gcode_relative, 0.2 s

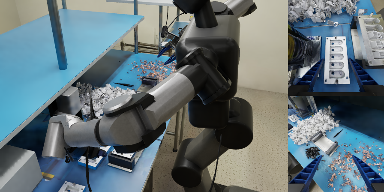R 259 -414 139, 62 44 -65, 58 -82 -1, 101. L 360 272 25, -5 -62 -78, -100 8 0, 87. Camera -49 917 755, 26 -81 -54, -95 -30 0

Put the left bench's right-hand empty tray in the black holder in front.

T1 G91 G1 X0.0 Y0.0 Z0.0 A0.0 B0.0 C0.0 S101.5
T2 G91 G1 X-0.2 Y-0.1 Z-3.6 A0.0 B0.0 C0.0 S86.4
